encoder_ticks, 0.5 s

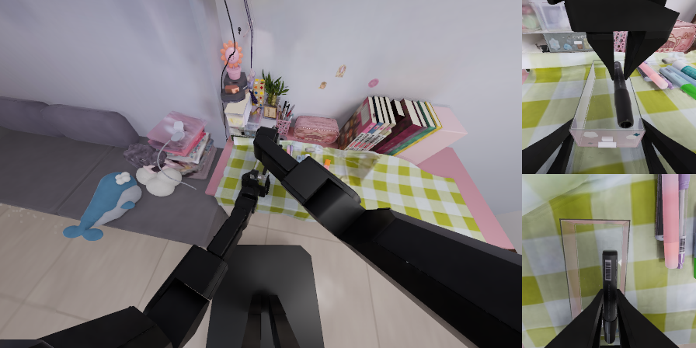R joints -37 -8 44 -56 -19 -58 80, 605 -7 64, 15 -6 -99, -31 -95 1, 15. L joints -1 -1 -25 76 2 7 1, 543 31 35, 92 -30 -25, -31 -95 0, 71. Torso joints 40. Base. Camera 216 25 597, 51 0 -86, 1 -100 0
1627,1953,2546,1412,1827,1383,2962,15,2037,2038,1760,2915,2074,2130,2054,71,40,0,0,2048

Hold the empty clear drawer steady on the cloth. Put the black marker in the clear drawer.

1615,1953,2547,1415,1825,1384,2959,0,2037,2038,1760,2915,2074,2130,2054,60,40,0,0,2048
